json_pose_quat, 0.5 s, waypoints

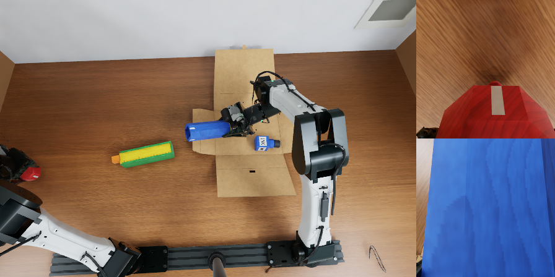R 388 -38 78, -21 88 -42, 97 24 1, 53. L 273 600 49, 7 -1 -100, 79 -61 6, 53. Camera 68 20 797, 37 -1 -93, -4 -100 -1
{"right": {"position": [0.388, -0.038, 0.078], "rotation": [0.420, -0.520, -0.664, -0.335], "gripper": 0.053}, "left": {"position": [0.273, 0.600, 0.049], "rotation": [0.018, 0.897, 0.441, 0.029], "gripper": 0.053}}

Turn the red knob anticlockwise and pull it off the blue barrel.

{"right": {"position": [0.389, -0.037, 0.077], "rotation": [0.420, -0.518, -0.665, -0.335], "gripper": 0.012}, "left": {"position": [0.263, 0.598, 0.031], "rotation": [0.004, 0.893, 0.449, -0.001], "gripper": 0.043}}
